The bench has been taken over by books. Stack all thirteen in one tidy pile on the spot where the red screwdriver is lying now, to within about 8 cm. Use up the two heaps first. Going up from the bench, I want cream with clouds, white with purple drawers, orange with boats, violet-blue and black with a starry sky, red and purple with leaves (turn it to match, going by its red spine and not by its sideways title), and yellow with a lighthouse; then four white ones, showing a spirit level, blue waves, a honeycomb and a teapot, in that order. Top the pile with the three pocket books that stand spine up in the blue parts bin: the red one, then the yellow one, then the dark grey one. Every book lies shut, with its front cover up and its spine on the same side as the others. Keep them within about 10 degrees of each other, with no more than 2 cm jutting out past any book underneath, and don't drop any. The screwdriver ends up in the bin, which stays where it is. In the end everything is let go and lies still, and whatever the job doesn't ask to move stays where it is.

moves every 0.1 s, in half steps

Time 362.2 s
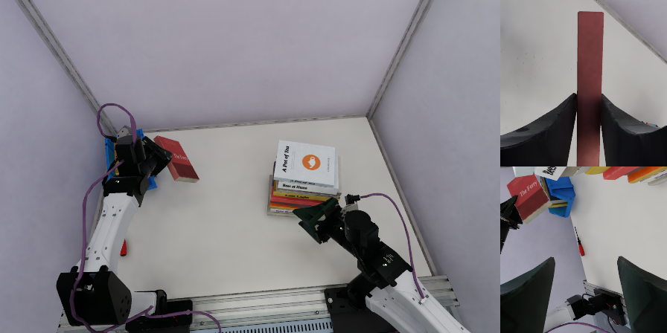C557 R532694332445536575532592479061 L431685379496549587575443535020

R487418539533548539500 L575446457535486464490
R485412537535548541500 L571452455535484462490
R488410533533548543500 L565454459533484464490
R482402533531550542500 L565454459533482462490
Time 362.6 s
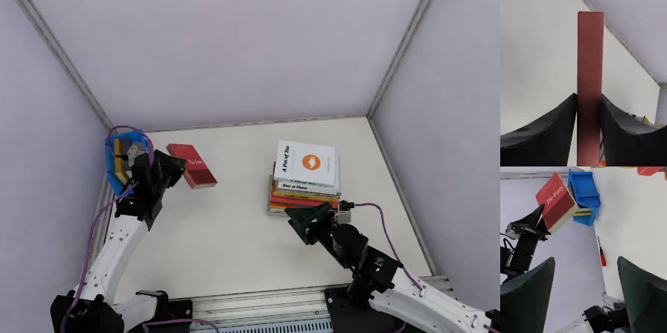C557 R525689331449522583520597487061 L443684370499541591564430532020

R476396532531550544500 L565452461535482460490
R476396530529548542500 L557452464535482462490
R498406532523542538500 L557454462533480458490
R520414532517536535500 L555452462535478456490
